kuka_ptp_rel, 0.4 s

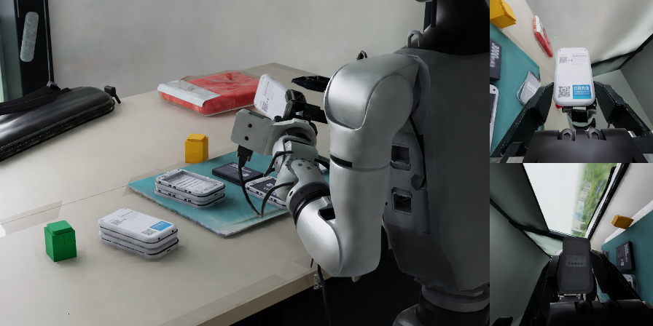R joints -16 -9 -19 -7 98 52 -2, 337 -72 141, 75 64 18, 28 -5 -96, 39. L joints -8 3 -16 -17 -81 20 5, 306 -24 129, 80 -59 11, -22 -12 97, 59. Camera -626 849 550, 71 -60 -37, -65 -76 0

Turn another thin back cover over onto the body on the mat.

R: PTP_REL {A1 -5.39, A2 -12.19, A3 2.72, A4 6.62, A5 -10.84, A6 7.67, A7 12.71}
R: GRIP(0.0)
L: PTP_REL {A1 -0.01, A2 3.56, A3 -2.17, A4 -6.73, A5 6.06, A6 2.76, A7 13.43}
L: GRIP(48.5)
